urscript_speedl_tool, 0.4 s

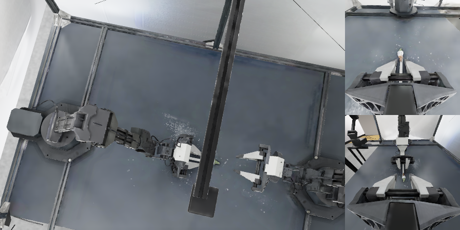R 211 1328 100, -94 27 20, 21 0 98, 39. L 93 1433 124, 87 47 -16, -18 0 -98, 25. Camera 1444, 0 98 20, 100 0 0

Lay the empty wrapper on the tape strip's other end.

speedl(in_tool([0.000, 0.000, 0.000, 0.00, 0.00, 0.00]), a=5) # right
rq_move(93) # right
speedl(in_tool([0.018, -0.001, -0.027, 0.00, -0.01, 0.00]), a=5) # left
rq_move(141) # left
